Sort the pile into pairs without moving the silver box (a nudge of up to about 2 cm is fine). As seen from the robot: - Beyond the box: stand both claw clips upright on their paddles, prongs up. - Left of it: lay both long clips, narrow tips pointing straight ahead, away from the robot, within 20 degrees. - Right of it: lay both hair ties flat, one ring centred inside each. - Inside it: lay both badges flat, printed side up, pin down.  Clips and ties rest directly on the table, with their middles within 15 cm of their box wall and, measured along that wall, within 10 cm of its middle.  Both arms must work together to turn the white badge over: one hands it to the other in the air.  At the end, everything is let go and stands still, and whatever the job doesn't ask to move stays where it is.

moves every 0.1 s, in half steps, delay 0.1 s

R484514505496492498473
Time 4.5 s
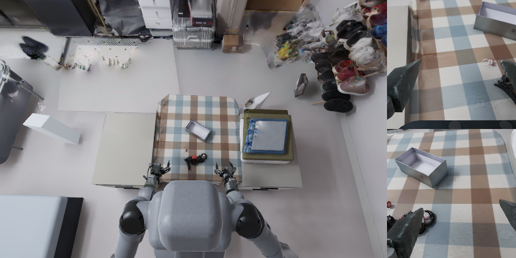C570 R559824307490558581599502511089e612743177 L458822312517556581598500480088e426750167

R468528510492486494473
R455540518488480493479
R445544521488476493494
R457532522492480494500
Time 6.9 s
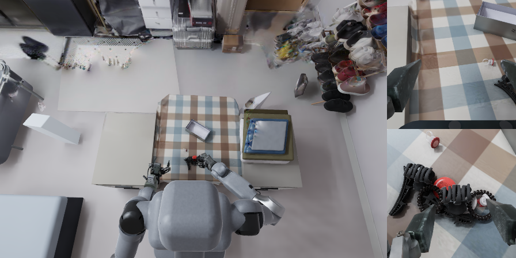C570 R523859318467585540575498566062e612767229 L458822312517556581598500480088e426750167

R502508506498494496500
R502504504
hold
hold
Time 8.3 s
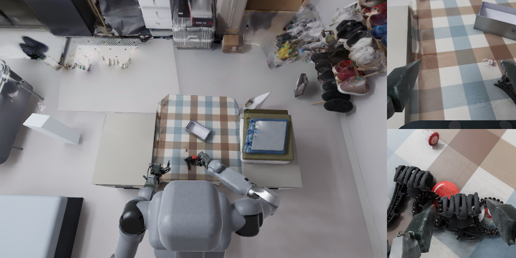C570 R520867322468586539575498566059e610767241 L458822312517556581598500480088e426750167

R500500500500500500477e509488522
R500500498500500500491e511486527
R500480500502498498491
R500460500500498498491
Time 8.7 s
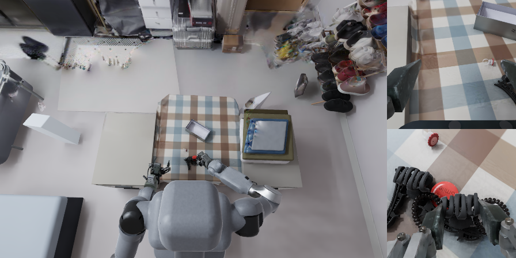C570 R520867322468587539576498566041e612766243 L458822312517556581598500480088e426750167

R496440502
R496432508e529470520
R496456506e521476521
R498482506
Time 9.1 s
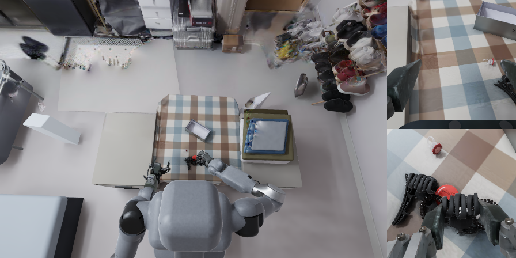C570 R520858322468587538575499566041e615762245 L458822312517556581598500480088e426750167

hold
hold
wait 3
R506492530502504502490
R511486557502506502490
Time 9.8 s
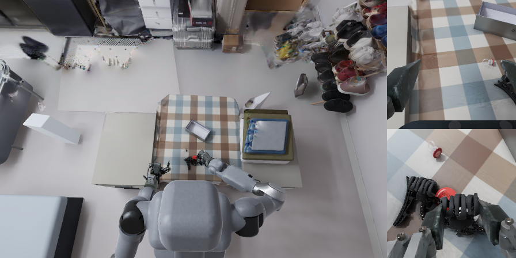C570 R520857323468587538575498566041e616761247 L458822312517556581598500480088e426750167

R511488552
R511486554500506502490e504480546
R513488559498508504490e505474556
R525482585504508500490
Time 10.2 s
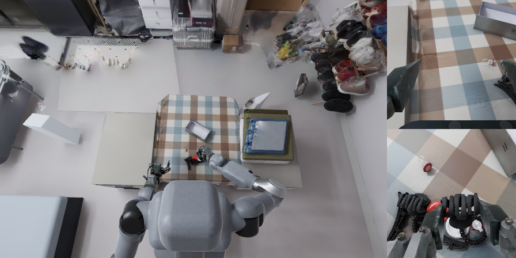C570 R521854332468586539578501563041e616760252 L458822312517556581598500480088e426750167

R517488559
R511488552500504502490
R511486561500506502490e499476548
R520482579502510502490e497470556
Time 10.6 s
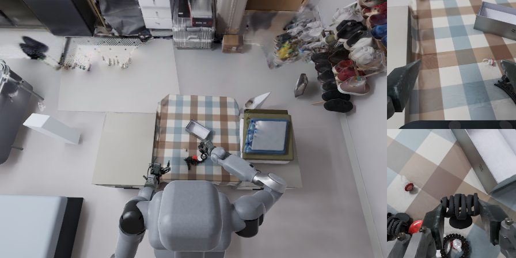C570 R524852344468585541580501560041e615757259 L458822312517556581598500480088e426750167

R517486559
R517490555502506500490
R511490559500506502490
R514484575500508502490e491474549
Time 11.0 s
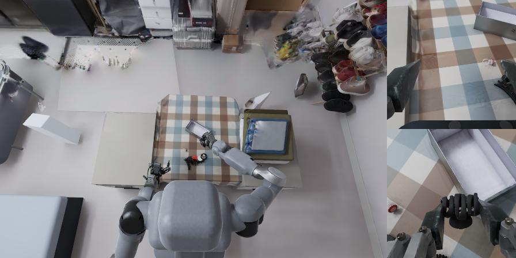C570 R527849355470585544583501556041e615753266 L458822312517556581598500480088e426750167

R513484559500506502490e496468546
R515484559502504500490
R515488561500506502490
R518484575502508502490
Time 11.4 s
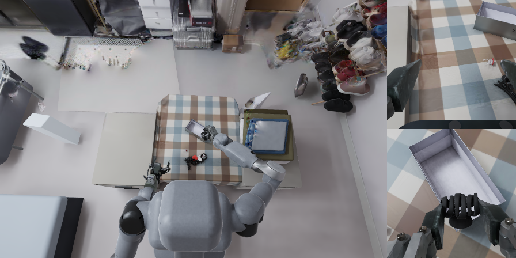C570 R530846367470584545585502552041e613749274 L458822312517556581598500480088e426750167

R513486557502506502490e490476537
R511488555500506502490e488472541
R517488563500506500490
R520482577502508502490
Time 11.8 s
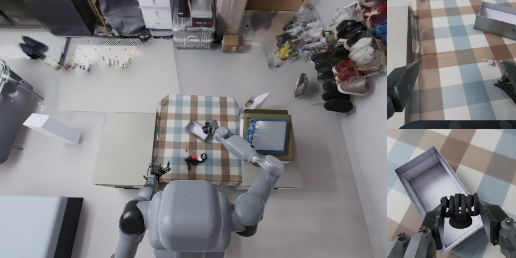C570 R532844379471584546587504549041e610746280 L458822312517556581598500480088e426750167

R513488553502506502490
R513492555500508502490e480480535
R511494563500508502490e470476544
R518490581502508500490
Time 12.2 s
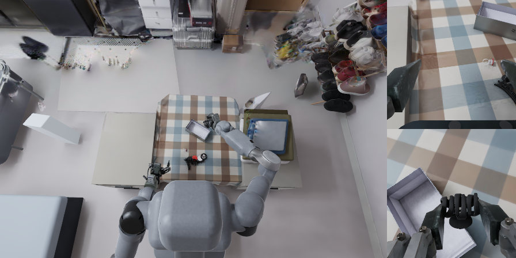C570 R535842390471583548590505544041e606744286 L458822312517556581598500480088e426750167

R513494555500506500490
R510524540500508502490
R508552534500510504490
R512572533500512504490
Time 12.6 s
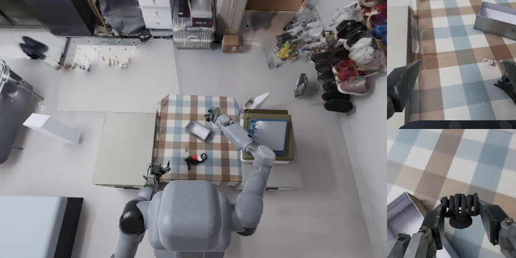C570 R537843402473582551592506540041e599743292 L458822312517556581598500480088e426750167

R509580516498512502490
R506576502498510500490e448524509
R502568494498506502490
R504556494
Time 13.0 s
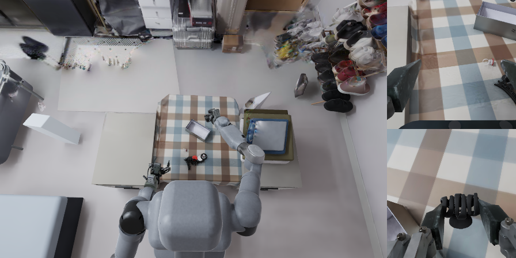C570 R538856406474581553594508533041e589748294 L458822312517556581598500480088e426750167

R506542496500504500490
R502534496
R498530494
R500526496
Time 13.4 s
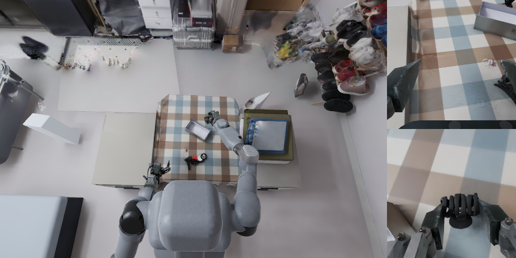C570 R538863406475580554594508532041e583750294 L458822312517556581598500480088e426750167

R500522496
R500520496
R500520496
R500522494
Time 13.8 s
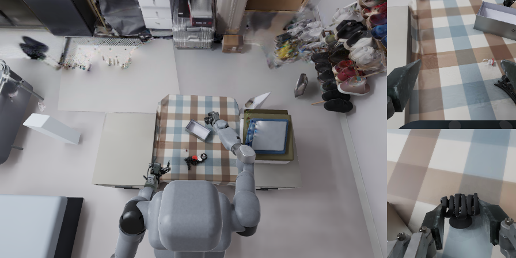C570 R538866406475580554595508532041e579752295 L458822312517556581598500480088e426750167

R500518496
R500512496498502500515
R500506496498502500515
R500504496498500500512
